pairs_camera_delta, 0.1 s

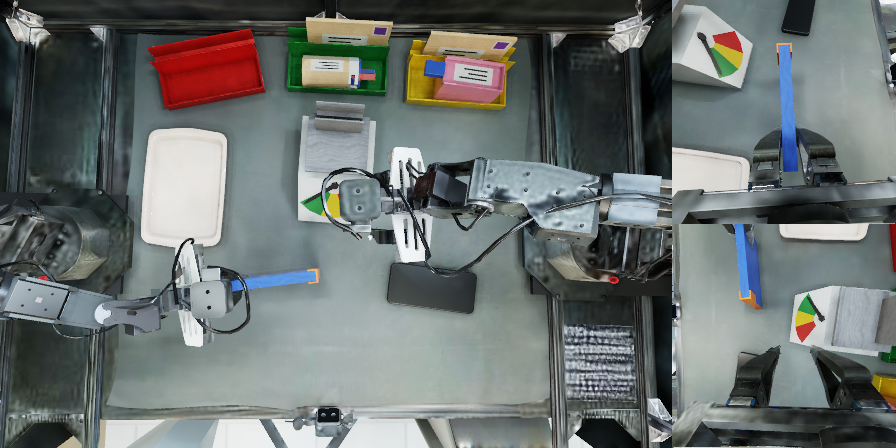R 59 -17 573, -44 11 89, -6 -99 9, 43. L -161 104 635, 63 -2 78, 12 99 -7, 17. Camera 705, 2 -7 -100

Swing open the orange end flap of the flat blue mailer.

R: position x=-25 y=+31 z=+3 rotation rx=+0.4 ry=-2.1 rz=-1.1 grip=+1 | L: position x=+0 y=+0 z=+0 rotation rx=+0.0 ry=+0.1 rz=+0.0 grip=-17
